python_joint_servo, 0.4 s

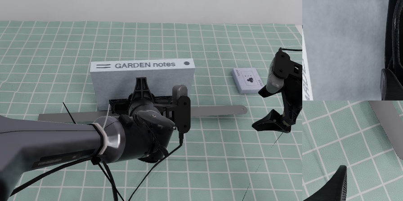R joints -7 101 -66 37 55 -96, 365 -235 96, 20 45 -87, 92 -38 1, 99. L joints -57 107 -64 73 45 -22, 373 48 94, 77 8 -63, -63 -5 -77, 18. Camera 12 34 552, 63 -2 -78, 0 -100 2
right.servo_j([-0.121, 1.758, -1.152, 0.644, 0.965, -1.670])
right.gripper.move(0.099)
left.servo_j([-1.001, 1.874, -1.122, 1.281, 0.790, -0.386])
left.gripper.move(0.018)

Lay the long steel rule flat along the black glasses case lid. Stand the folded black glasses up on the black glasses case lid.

right.servo_j([-0.128, 1.747, -1.134, 0.657, 0.965, -1.671])
right.gripper.move(0.100)
left.servo_j([-0.945, 1.977, -1.209, 1.321, 0.746, -0.389])
left.gripper.move(0.013)
